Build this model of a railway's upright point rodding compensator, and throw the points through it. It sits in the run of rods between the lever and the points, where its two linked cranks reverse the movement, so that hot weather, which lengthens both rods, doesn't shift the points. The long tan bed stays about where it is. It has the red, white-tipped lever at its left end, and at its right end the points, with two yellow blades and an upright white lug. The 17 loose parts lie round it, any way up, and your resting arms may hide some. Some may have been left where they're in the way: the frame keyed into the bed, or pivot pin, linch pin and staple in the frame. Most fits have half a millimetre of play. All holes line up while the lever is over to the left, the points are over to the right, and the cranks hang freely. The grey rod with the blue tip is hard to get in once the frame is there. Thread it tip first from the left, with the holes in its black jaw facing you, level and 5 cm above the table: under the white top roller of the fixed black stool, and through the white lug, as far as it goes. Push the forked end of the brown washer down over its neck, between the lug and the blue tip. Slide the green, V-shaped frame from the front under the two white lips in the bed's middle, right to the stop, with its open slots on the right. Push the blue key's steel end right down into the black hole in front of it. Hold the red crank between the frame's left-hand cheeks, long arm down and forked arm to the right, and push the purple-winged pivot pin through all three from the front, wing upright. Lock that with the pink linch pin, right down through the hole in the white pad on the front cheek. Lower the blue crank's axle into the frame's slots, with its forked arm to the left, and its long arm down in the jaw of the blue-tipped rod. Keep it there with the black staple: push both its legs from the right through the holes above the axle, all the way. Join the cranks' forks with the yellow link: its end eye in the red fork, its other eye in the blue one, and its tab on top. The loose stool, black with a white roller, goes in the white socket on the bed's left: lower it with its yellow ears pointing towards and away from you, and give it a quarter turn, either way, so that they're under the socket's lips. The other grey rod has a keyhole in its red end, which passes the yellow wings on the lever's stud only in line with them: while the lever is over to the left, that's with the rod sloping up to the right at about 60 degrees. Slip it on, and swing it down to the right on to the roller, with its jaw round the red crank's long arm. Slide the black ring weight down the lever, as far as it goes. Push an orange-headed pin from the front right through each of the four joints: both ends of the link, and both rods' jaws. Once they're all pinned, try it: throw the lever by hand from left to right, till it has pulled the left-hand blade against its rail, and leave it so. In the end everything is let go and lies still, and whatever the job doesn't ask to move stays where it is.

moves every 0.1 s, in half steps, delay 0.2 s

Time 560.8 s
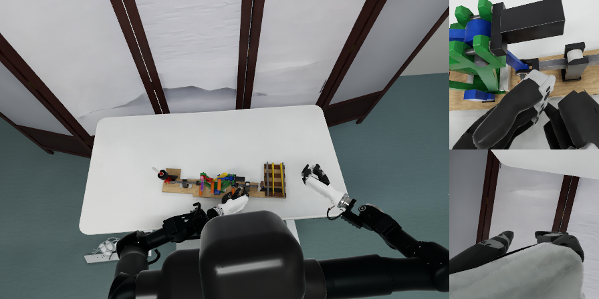C562 R580732352511533594402519505026e623673263 L507776342488579560596524487011e422734282

L500500506
L502500510
L501500508
hold
hold
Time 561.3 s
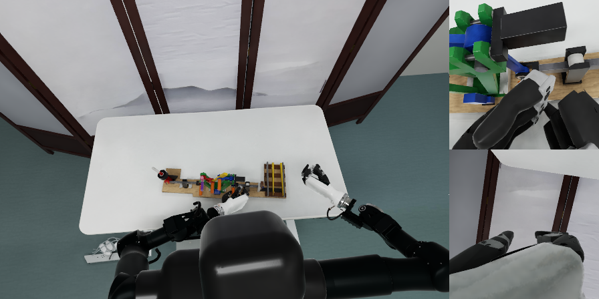C562 R580732352511533594402519505026e623673263 L507776343488579561596524487011e422734283

hold
L501498508
L501498515
L500498513
L499498509
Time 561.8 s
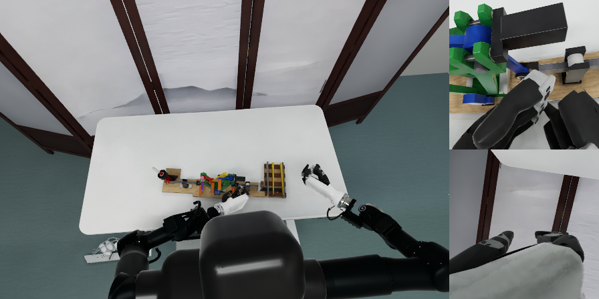C562 R580732352511533594402519505026e623673263 L507776344489579560596524487011e423734283

L498498507
L498498505
L498498505
L498498505
L498498505
L498498505
L498498505
L498498505
L498498505
L498498505
L498498505
L498498505
L499498496
L497498486
L498498482
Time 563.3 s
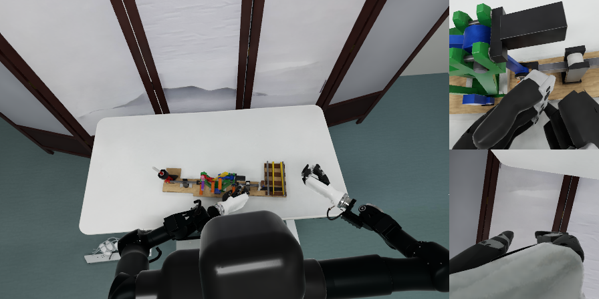C562 R580732352511533594402519505026e623673263 L507776344489579560596524487011e423734283

L499500481
L500500483
L500500483
L500500483
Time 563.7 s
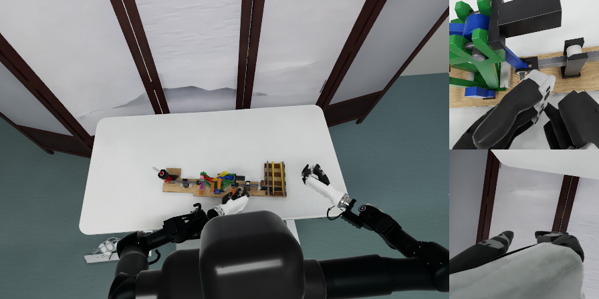C562 R580732352511533594402519505026e623673263 L507776341488579561596524488011e422735282

L500502483
L500502487
L497502492
L499500496
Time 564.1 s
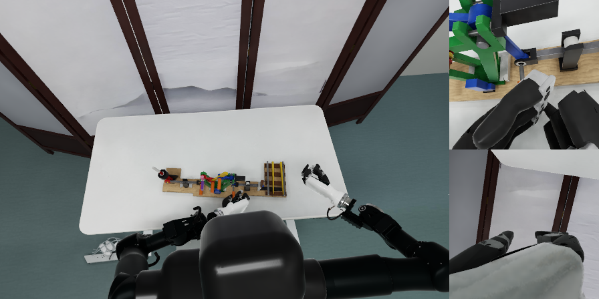C562 R580732352511533594402519505026e623673263 L507776338488579561596524488011e422735281

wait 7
L499500503
L499498504
L499498504
L499498504
L499498504
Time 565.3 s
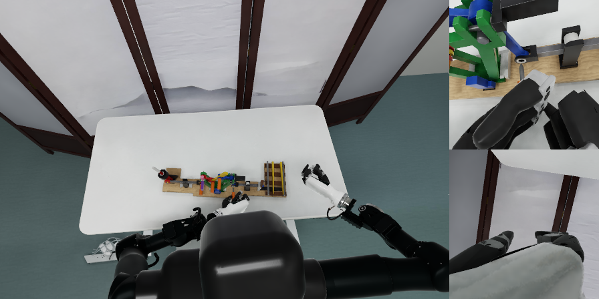C562 R580732352511533594402519505026e623673263 L507776338488579560596524487011e421735281

L499498504
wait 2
L500500506
L502500510
L502498512
L506496511
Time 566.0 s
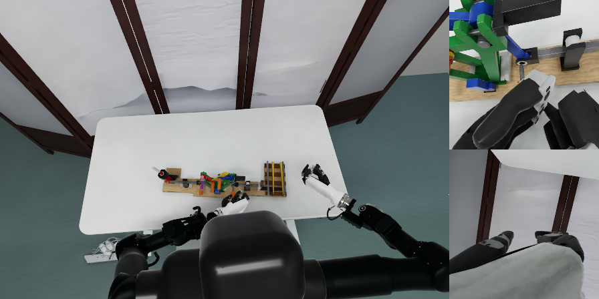C562 R580732352511533594402519505026e623673263 L507776339488579560596524487011e422735281

L505496507
L503498503
hold
hold
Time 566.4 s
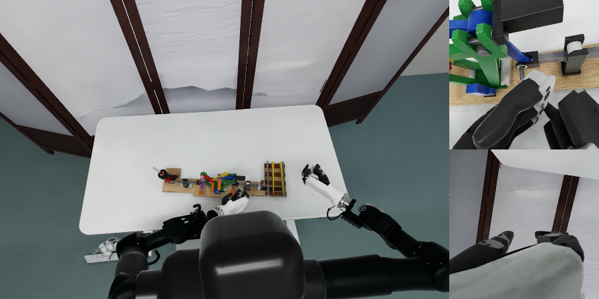C562 R580732352511533594402519505026e623673263 L507776340488579560596524487011e422735282

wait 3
L501498504
L501498508
L502498512
L502498512
L500498506
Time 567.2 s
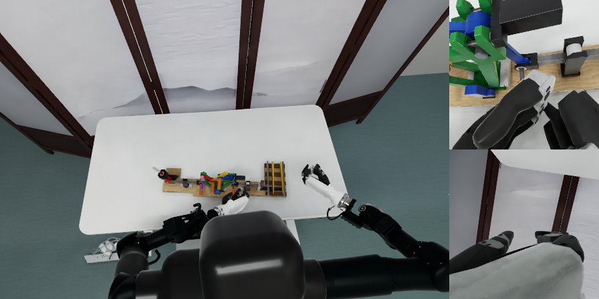C562 R580732352511533594402519505026e623673263 L507776341488579560596524487011e422735282

L501498504
hold
hold
hold
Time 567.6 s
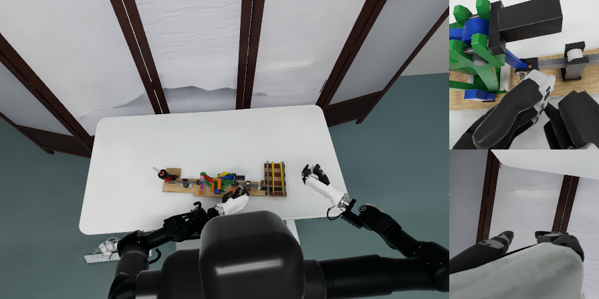C562 R580732352511533594402519505026e623673263 L507776343488579560596524487011e423734283

L502498506
L502498510
L500498506
hold
hold
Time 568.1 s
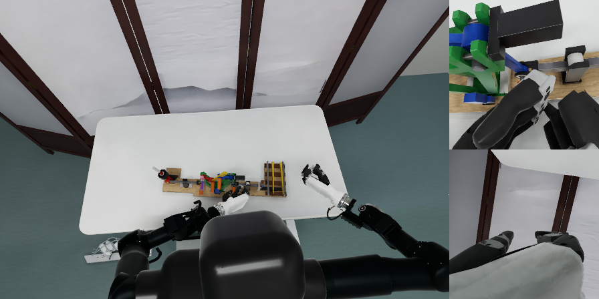C562 R580732352511533594402519505026e623673263 L507776344488579560596524487011e423734283

hold
L501498508
L501498515
L500498513
L499498509
L498498505
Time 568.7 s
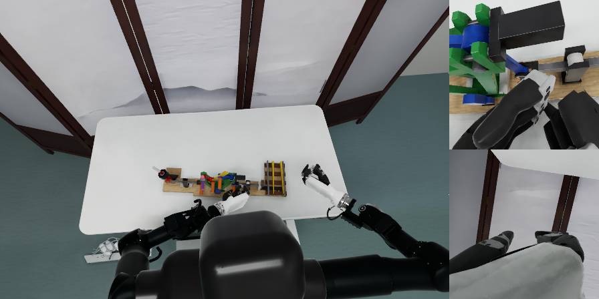C562 R580732352511533594402519505026e623673263 L508776344489579560596524487011e423734284

L498498505
L498498505
L498498505
L498498505
L498498505
L498498505
L498498505
L498498505
L498498505
L498498505
L498498505
L500498506
L501498508
L503498508
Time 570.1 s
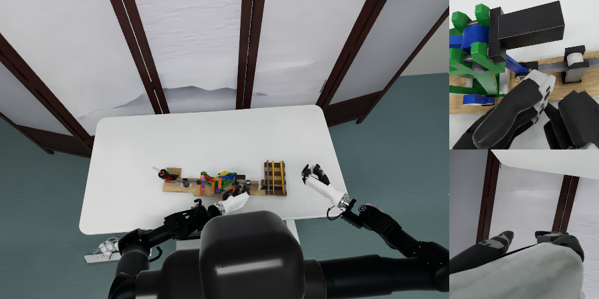C562 R580732352511533594402519505026e623673263 L508776345489579560596524487011e424734284

L503500508
L500502506
L498502505
L495500504
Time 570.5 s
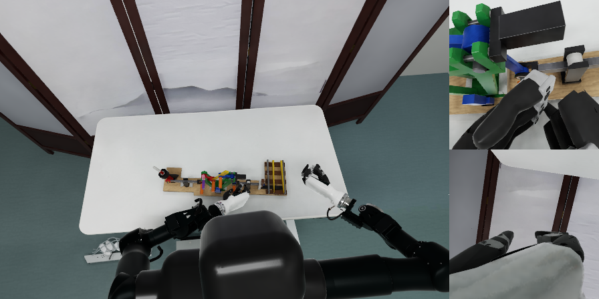C562 R580732352511533594402519505026e623673263 L508776345489579560596524487011e424734284

L493498505
L495498504
L498496505
L498498505
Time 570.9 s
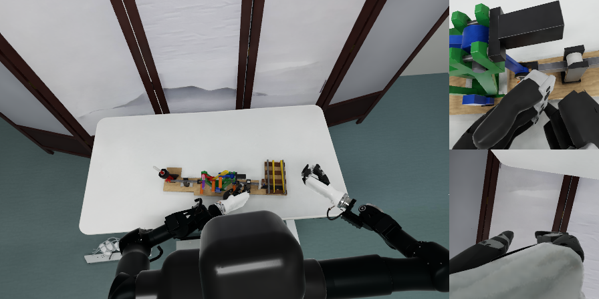C562 R580732352511533594402519505026e623673263 L508776345489579560596524487011e424734284

L498500505
L498500505
L498500505
L498500505
L498500505
L498500505
L498500505
L498500505
L498500505
L497500503
L497500503
L498500505
L498500505
L497500503
L499500503500498500521
L501500502500500500521
L501500502500500500510
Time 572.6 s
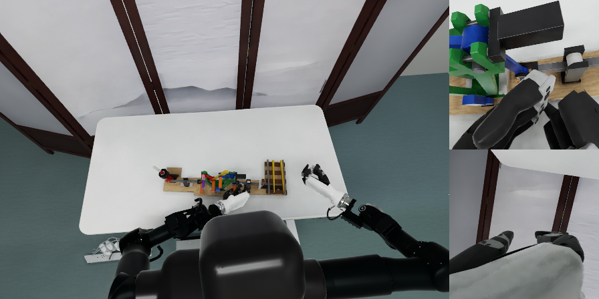C562 R580732352511533594402519505026e623673263 L508776345489579560596524487012e424734285

hold
hold
hold
hold
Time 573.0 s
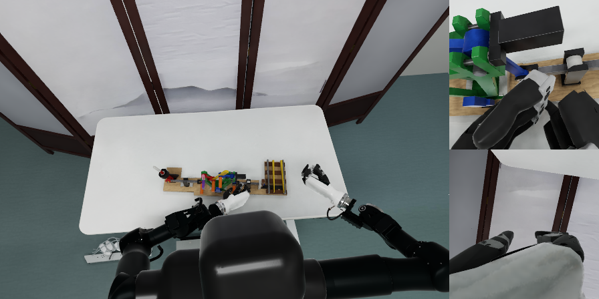C562 R580732352511533594402519505026e623673263 L508776346489579560596524487020e424734285

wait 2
L497504499
L495504498
L495504498500500500476
L497504499500500500476
L499502498500500500494
L497502499500500500494
L497502499500500500494
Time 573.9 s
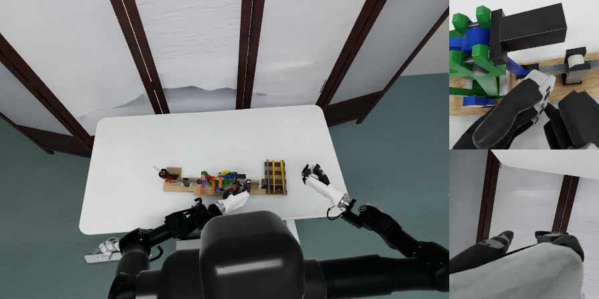C562 R580732352511533594402519505026e623673263 L508776346489579560596523487012e424734284

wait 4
L499500498
L501496497
L502496499
L501494504
L503496503
L503496503
L503498503
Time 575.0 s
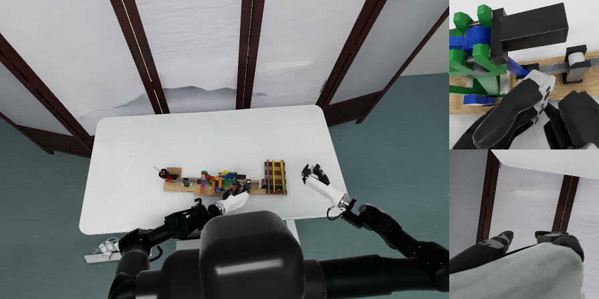C562 R580732352511533594402519505026e623673263 L508776346489579560596524487012e424734284

L503498503
L503498503
L503500503
L501500504
hold
L498500501
hold
L496498501
L496498501
L499496503
L499496503
